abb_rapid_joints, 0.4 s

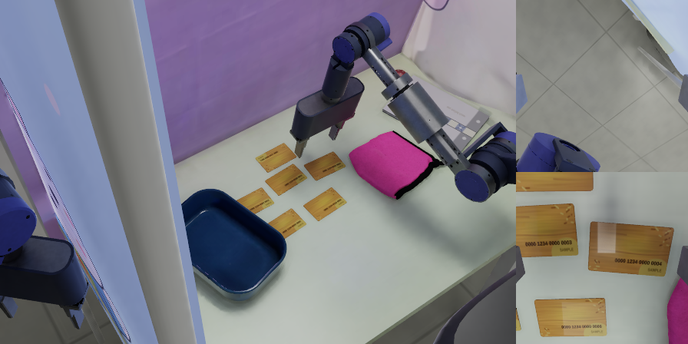R joints 145 -88 -84 -62 -1 108 10, 629 -221 92, 14 4 -99, 1 -100 -4, 90. L joints 17 53 -67 -108 -95 145 -38, 406 443 378, -1 0 -100, -69 -73 0, 90. Camera -84 414 1199, 51 -34 -79, -56 -83 0
T_ROB_R: MoveAbsJ [145.2,-88.3,-83.9,-61.5,-1.4,108.2,9.7], vmax, fine, tool0;
T_ROB_R: g_MoveTo 89.6;
T_ROB_L: MoveAbsJ [17.3,53.3,-66.6,-108.4,-94.6,145.3,-38.2], vmax, fine, tool0;
T_ROB_L: g_MoveTo 89.8;

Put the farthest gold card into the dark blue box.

T_ROB_R: MoveAbsJ [152.6,-90.7,-84.2,-42.8,-3.0,95.0,12.3], vmax, fine, tool0;
T_ROB_L: g_MoveTo 89.6;
